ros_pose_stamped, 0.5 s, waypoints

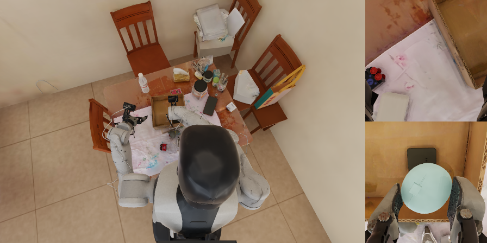R 489 91 108, 35 5 -94, 13 -99 0, 54. L 455 344 192, 77 -21 -60, -26 -96 0, 120. Camera 35 58 1255, 33 -1 -94, 1 -100 1
right_pose: {position: {x: 0.4893, y: 0.0906, z: 0.1079}, orientation: {x: -0.982, y: -0.062, z: -0.179, w: 0.013}}
right_gripper: {position: 0.0535}
left_pose: {position: {x: 0.4553, y: 0.3442, z: 0.1924}, orientation: {x: 0.886, y: -0.119, z: 0.444, w: 0.058}}
left_gripper: {position: 0.1202}

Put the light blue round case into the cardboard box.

right_pose: {position: {x: 0.4873, y: 0.0995, z: 0.0594}, orientation: {x: -0.984, y: -0.046, z: -0.174, w: 0.008}}
right_gripper: {position: 0.0133}
